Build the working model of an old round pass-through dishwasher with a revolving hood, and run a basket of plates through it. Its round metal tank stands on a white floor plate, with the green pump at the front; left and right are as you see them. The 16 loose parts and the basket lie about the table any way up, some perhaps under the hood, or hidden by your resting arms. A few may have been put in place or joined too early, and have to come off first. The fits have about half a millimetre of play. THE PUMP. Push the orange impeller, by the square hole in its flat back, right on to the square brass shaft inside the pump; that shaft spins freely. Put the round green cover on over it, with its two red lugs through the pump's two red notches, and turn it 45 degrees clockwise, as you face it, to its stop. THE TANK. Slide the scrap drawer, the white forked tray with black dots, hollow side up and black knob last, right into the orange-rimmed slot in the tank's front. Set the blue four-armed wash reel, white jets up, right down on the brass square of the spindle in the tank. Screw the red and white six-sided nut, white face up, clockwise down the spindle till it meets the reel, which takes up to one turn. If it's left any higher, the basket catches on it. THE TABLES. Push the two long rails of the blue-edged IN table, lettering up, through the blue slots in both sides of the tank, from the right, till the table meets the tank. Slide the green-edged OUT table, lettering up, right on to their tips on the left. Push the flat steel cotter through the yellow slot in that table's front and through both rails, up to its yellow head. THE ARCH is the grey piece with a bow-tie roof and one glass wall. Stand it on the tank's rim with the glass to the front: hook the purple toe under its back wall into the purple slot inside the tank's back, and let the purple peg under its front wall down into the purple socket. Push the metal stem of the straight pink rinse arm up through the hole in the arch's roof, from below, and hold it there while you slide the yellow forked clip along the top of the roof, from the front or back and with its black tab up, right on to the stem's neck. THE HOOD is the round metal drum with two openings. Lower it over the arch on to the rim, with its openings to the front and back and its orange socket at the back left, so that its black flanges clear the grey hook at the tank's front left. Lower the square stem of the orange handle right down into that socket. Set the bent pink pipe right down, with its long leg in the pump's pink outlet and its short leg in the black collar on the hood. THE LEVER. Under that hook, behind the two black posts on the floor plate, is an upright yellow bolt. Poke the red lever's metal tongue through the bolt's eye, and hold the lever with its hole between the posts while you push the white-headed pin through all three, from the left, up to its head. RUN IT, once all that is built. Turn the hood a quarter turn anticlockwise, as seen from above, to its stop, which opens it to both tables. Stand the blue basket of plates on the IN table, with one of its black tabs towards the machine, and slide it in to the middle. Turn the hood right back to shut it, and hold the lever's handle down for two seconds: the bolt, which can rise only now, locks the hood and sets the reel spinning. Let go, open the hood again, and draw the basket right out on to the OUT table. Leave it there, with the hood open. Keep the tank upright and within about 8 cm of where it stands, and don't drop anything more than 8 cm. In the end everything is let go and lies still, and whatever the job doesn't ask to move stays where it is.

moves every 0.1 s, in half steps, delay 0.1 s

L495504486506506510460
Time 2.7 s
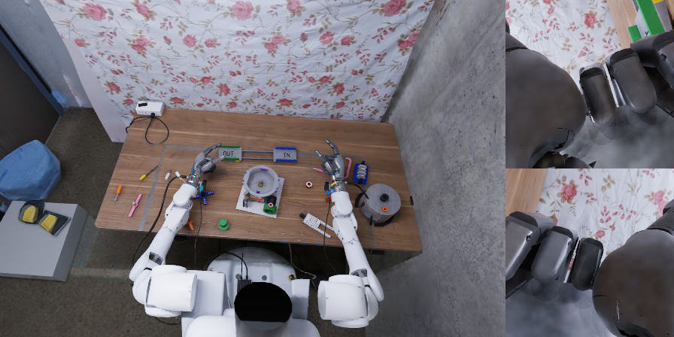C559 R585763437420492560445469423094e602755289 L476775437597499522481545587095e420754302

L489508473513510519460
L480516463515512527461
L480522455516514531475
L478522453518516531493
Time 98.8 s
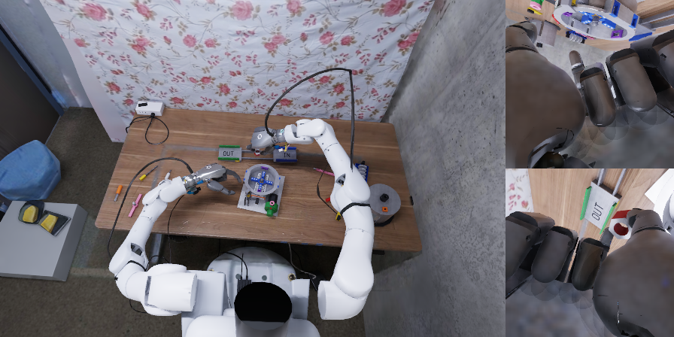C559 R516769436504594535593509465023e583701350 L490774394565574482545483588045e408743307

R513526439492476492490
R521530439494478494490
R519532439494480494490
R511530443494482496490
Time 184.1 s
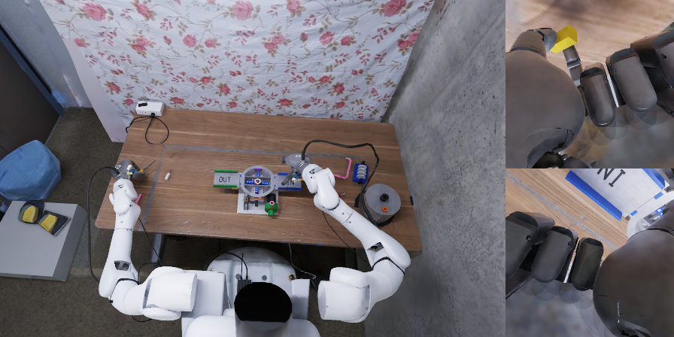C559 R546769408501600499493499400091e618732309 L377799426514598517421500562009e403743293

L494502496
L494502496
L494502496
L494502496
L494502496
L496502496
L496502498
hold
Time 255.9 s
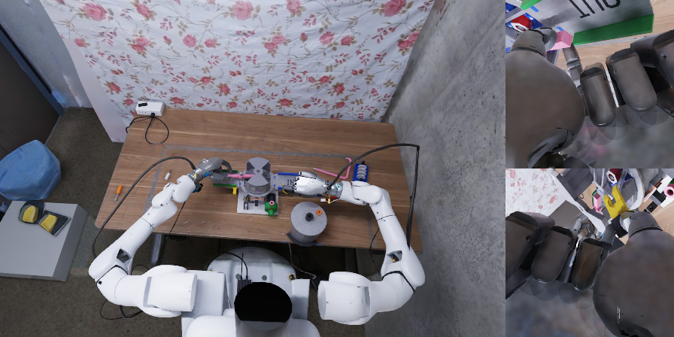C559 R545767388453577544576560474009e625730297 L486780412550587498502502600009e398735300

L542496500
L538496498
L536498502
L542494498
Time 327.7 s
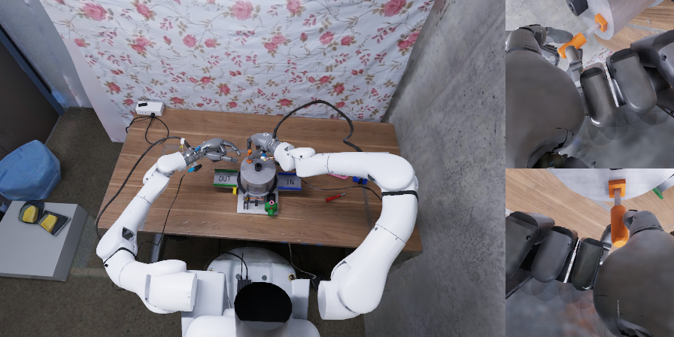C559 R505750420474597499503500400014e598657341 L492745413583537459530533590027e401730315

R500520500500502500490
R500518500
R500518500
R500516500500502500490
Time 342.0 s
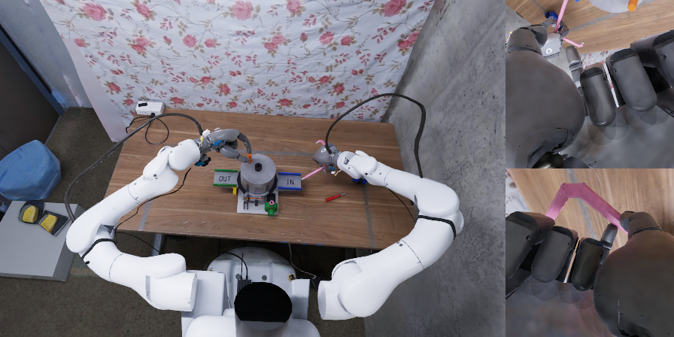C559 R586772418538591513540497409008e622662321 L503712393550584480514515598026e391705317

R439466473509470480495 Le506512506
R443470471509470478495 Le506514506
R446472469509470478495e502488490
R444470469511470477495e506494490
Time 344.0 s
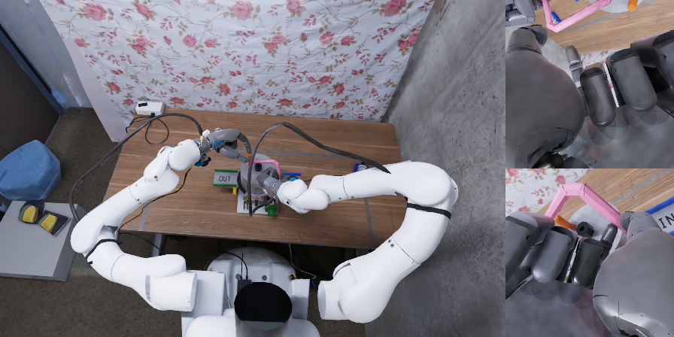C559 R535743391537533587588459478008e602635323 L503712393550585480514515598026e392708318

R475482487510484492495
R477482489510484490495
R477482489510484492495
R482484493510488494495
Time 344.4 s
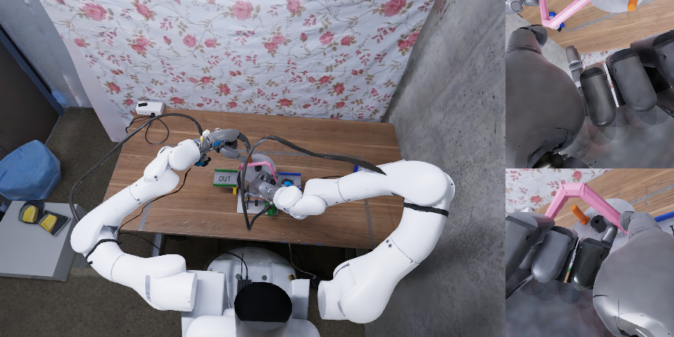C559 R530739388528523593587453486008e598632322 L503712393550585480514515598026e392708318

R488488493506490494495
R486490493506490496495
R488488495506492496495
R490492492504492496495
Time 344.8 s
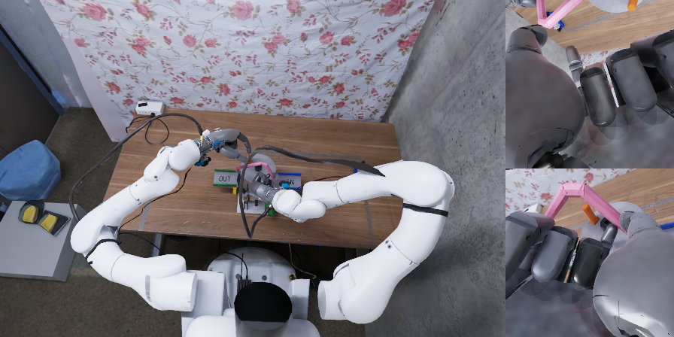C559 R526736387520517596586450490008e596630322 L503712393550585480514515598026e392708318

R490490494506492496495 Le504508506
R492494494504494496495 Le504508506
R496498496
hold
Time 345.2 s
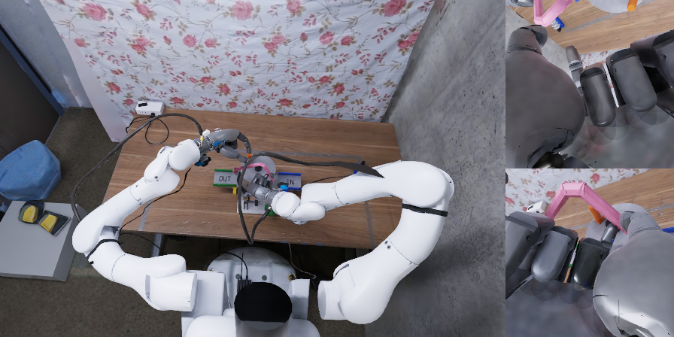C559 R525734386517514598585449492008e595629321 L503712393550585480514515598026e393709318

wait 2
L512518497500500502500
L520534493500500504500
L521534489498502504500
L518526493
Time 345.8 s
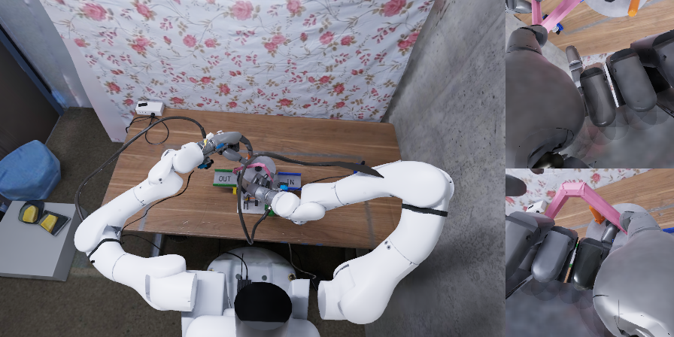C559 R525734386516513598585448493008e595629321 L505716392548585480514515598026e394710319

L514520495
L512518495
L508516496
L508514496
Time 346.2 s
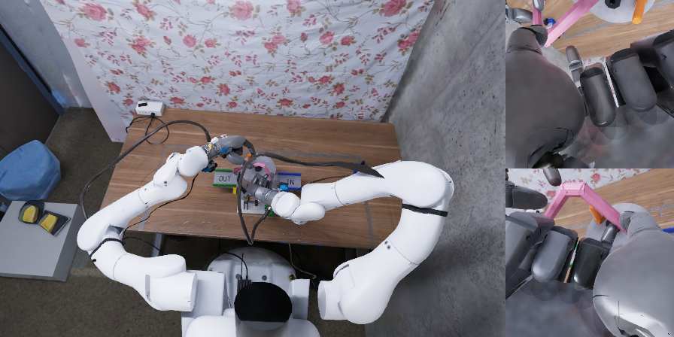C559 R525734386516513598585448493008e595629321 L508720391547586480514515598026e394712320

L508514498
L508514496
L508514496
L506510498
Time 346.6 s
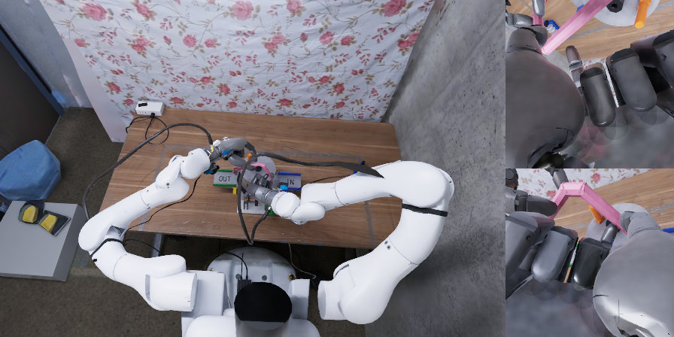C559 R525734386516513598585448493008e595629321 L509722391547586480514515598026e395713320

L502506498
L500502500
L500500500500502500475
L500500502500502502475
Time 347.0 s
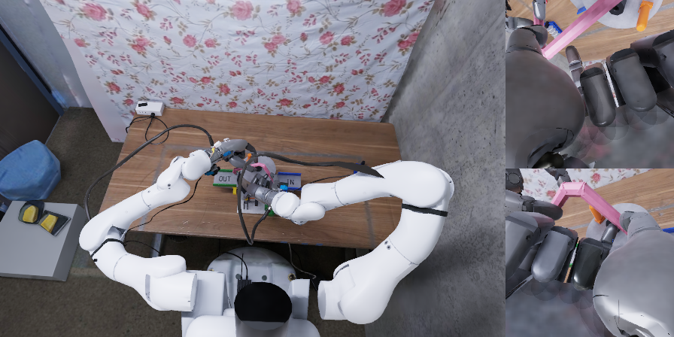C559 R525734386516513598585448493008e595629321 L510724390547586479514516598018e395713320

L498500502500500502493
L498500502500498500493
L498500504500498500493
hold
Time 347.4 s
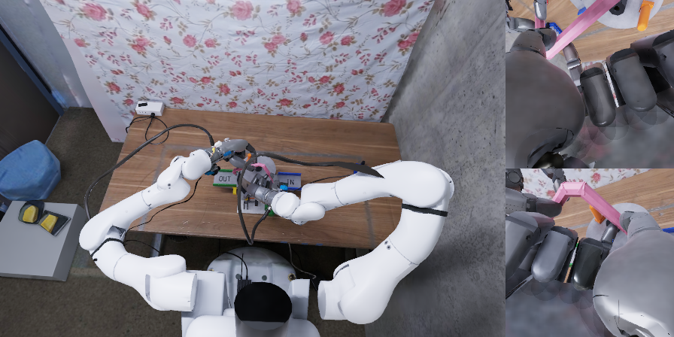C559 R525734386516513598585448493008e595629321 L510724390547586479515516598010e395713320

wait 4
R500500500500500500520
R500500500500500500520
R500500500500500500511
L502498496
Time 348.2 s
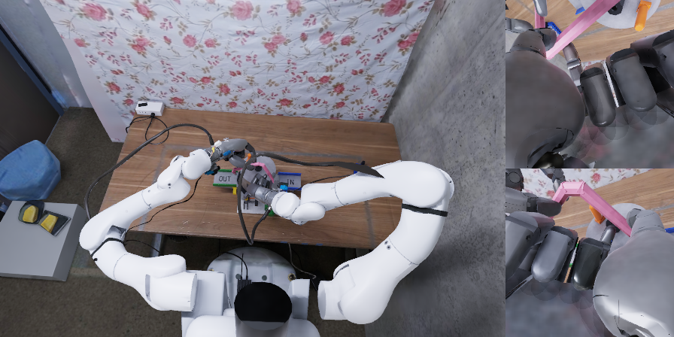C559 R525734386516513598585448493021e595629321 L510724391547586479514516598010e395713320

L502498496
L502498496
hold
R495498480
R492496464
R490496460
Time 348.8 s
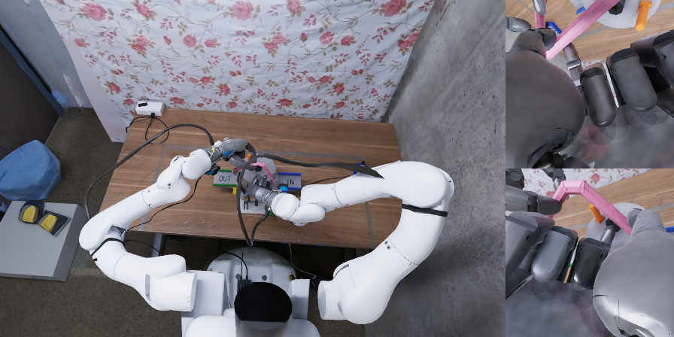C559 R525734384517513598585448492022e595628321 L510724391547586480514516598010e395713320

R495498476
R495498480
R497498480
R495498480
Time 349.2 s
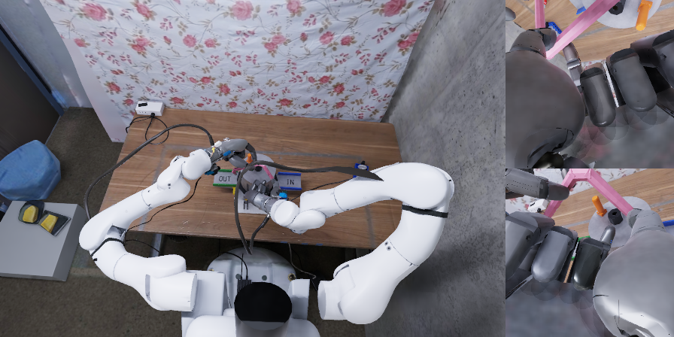C559 R524733379517513598585448493022e594627320 L510723391547586479514516598010e395713320

R495498482
R495498484
R497498484
R497498484
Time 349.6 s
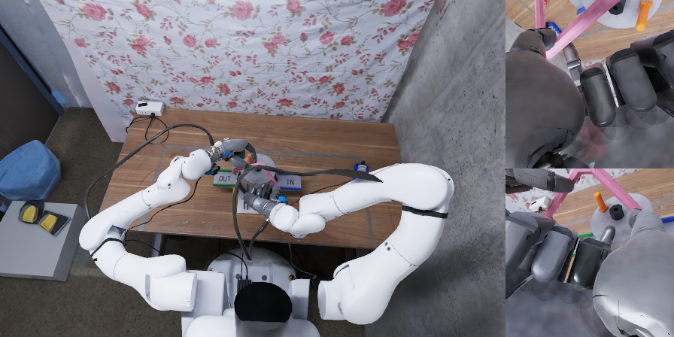C559 R523733375516513598585448493022e593626319 L510724390547586479514516598010e395713320

R497498488
R498500494e506506504
Re506506504
hold
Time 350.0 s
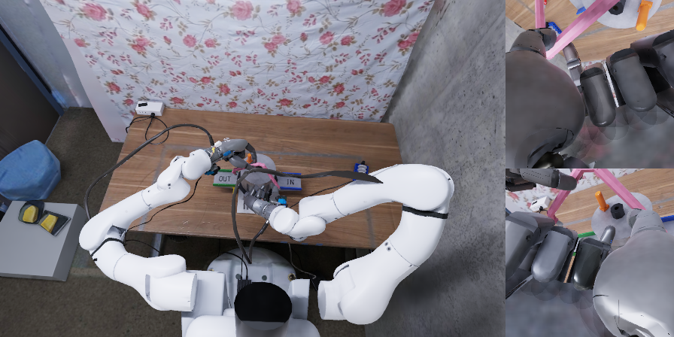C559 R523732374516513598585448493022e594626319 L510724390547586479514516598010e395713320

hold
hold
R506500498492506508500 L508508502504510504493
R514500497485512517500 L514516501510522508493
R522496501481516523500 L516522503513528511493
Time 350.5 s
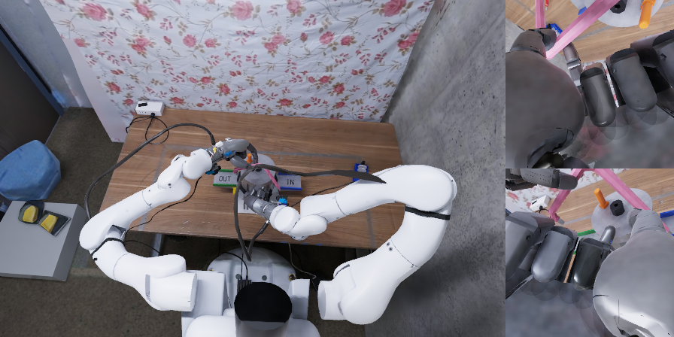C559 R523732373518518597587451493022e597628318 L511724390544587479519513597010e395713321

R526496501479518525500 L516524505513530513493
R528496503479520525500 L520522503513530513493
R528496501477520525500 L520522503513530513493
R526496501477520525500 L522522503513530513493
